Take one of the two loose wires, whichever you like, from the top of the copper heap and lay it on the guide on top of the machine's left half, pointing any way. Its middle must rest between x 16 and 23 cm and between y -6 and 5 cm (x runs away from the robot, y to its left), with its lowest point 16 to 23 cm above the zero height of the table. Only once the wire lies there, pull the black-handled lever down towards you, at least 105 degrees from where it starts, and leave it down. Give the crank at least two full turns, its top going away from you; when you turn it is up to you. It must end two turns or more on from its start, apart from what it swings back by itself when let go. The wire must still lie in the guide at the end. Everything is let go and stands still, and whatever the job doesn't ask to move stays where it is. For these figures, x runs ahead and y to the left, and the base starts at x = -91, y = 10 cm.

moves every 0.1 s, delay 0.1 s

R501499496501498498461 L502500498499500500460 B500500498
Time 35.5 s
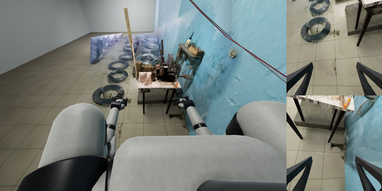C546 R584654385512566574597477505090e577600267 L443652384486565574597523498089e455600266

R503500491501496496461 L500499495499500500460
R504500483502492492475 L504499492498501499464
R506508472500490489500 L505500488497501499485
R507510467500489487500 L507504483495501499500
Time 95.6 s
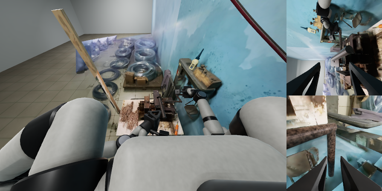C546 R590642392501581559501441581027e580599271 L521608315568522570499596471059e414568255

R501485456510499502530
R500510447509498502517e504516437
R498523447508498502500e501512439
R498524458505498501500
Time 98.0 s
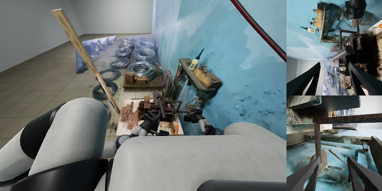C546 R592654352481543588501410544056e583605230 L521608315568522570499596471059e414568255

R499515487496500500500
R498514488496500501500
R499514488496500501500
R499511491497500501500
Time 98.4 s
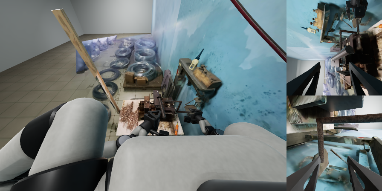C546 R592656350480544588501411545056e584605230 L521608315568522570499596471059e414568255

R500507494
R500504496
R500503498
hold
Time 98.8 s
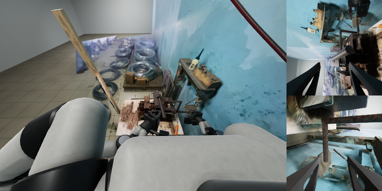C546 R592658349480545587502411547056e584605229 L521608315568522570499596471059e414568255

hold
hold
hold
R498507506
R496515511
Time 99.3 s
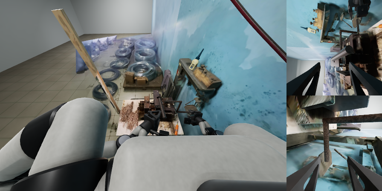C546 R592659348480547586502412548056e584605230 L521608315568522570499596471059e414568255

R495517523
R498508537504501498500
R498503540505501499500
R499500538504501499500
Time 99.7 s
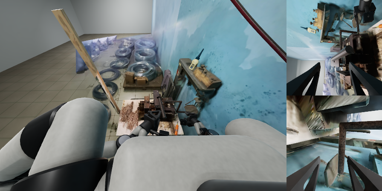C546 R589671352479550584501414551056e583606238 L521608315568522570499596471059e414568255

R500495531504501499500
R499491525504501499500
R501491517504501500460
R501492512503500500460
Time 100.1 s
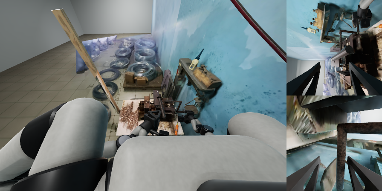C546 R588673359480549585501413550049e582606247 L521608315568522570499596471059e414568255

R501490510503500499470
R502498504500500499490
R501498503
R501498504
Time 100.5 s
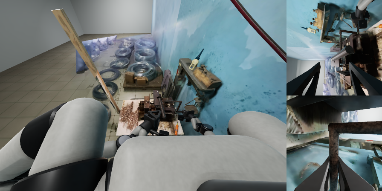C546 R588671362480546587502412547015e582606248 L521608315568522570499596471059e414568255

R501500502
R501499492500500499506
R501498484
R500494478
R501493477
R502493481
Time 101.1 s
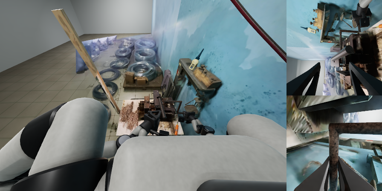C546 R588670357480547586501412548015e582606243 L521608315568522570499596471059e414568255

R503493485
R503494489
R503494491
R503493491
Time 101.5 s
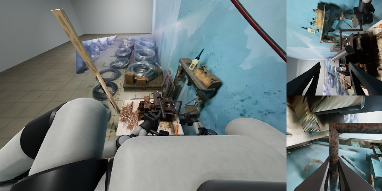C546 R588669352480547586501412548015e582606237 L521608315568522570499596471059e414568255

R503493491
R503493491
R502492492
R502493494
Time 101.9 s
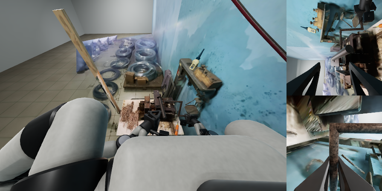C546 R589668350480547586501412548015e582606234 L521608315568522570499596471059e414568255

R502494497e506496494
R501494498e506497496
R501495498
R501495499
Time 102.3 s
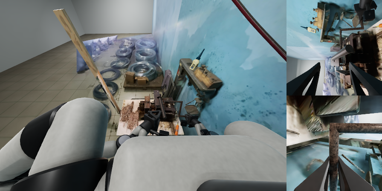C546 R589667348480547586501413549015e583605232 L521608315568522570499596471059e414568255

R501495499
R501496499
R501496500
R501497501
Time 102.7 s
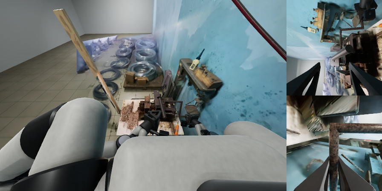C546 R589667348480547586501412548016e584605232 L521608315568522570499596471059e414568255

R501497502
R501497502
R501497502
R501498502
R501498502
R501498502
R501498502
R501498501
hold
R500499501500500500535
R500499501500500500535
R498503499498500501524
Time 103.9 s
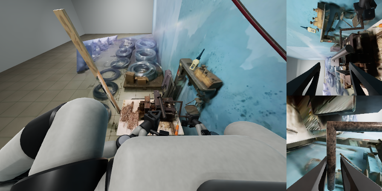C546 R590666348480545587500411546036e584605232 L521608315568522570499596471059e414568255

R496505498498500501505
R497505498
R497504499
R498503499
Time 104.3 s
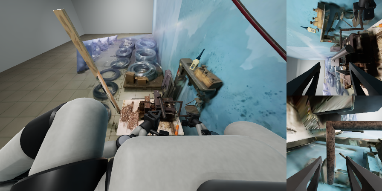C546 R590666348480545587501411546050e584605231 L521608315568522570499596471059e414568255

R500499493
R502495488
R504492479
R505494473
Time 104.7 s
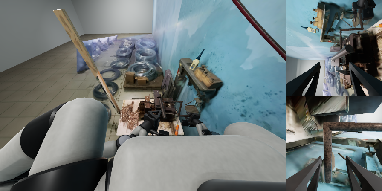C546 R590663347480545587501411546050e584605229 L521608315568522570499596471059e414568255

R502498478
R499494480
R501487479
R502486481
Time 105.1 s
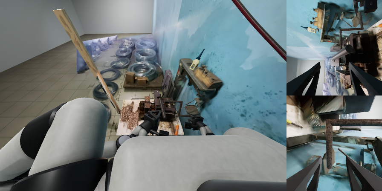C546 R592659340481545587501411546050e584603222 L521608315568522570499596471059e414568255

R499492484
R497497490
R498501494
R498502496
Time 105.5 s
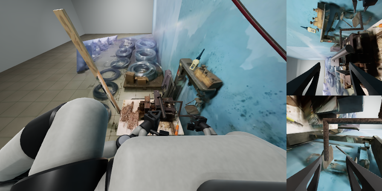C546 R593655336481545587501411546050e584601217 L521608315568522570499596471059e414568255

R498502496
R498502496
R498502496
R499502497
hold
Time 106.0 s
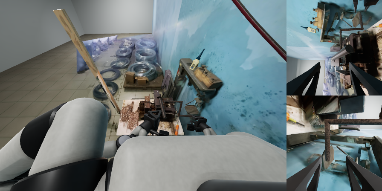C546 R592656335481546587501412547050e583601216 L521608315568522570499596471059e414568255

hold
hold
hold
hold
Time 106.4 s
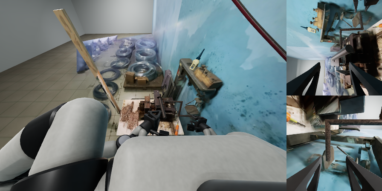C546 R592656335480546587501412547050e584601216 L521608315568522570499596471059e414568255

hold
hold
hold
hold
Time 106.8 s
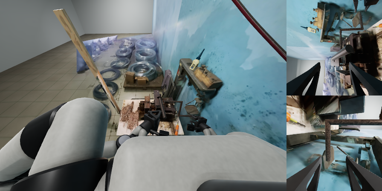C546 R592656335480546587501412547050e584601216 L521608315568522570499596471059e414568255

hold
hold
hold
hold
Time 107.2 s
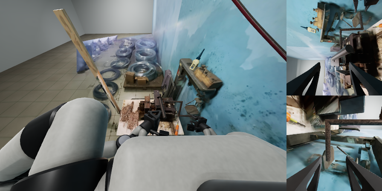C546 R592656335480546587501412547050e584601216 L521608315568522570499596471059e414568255

done
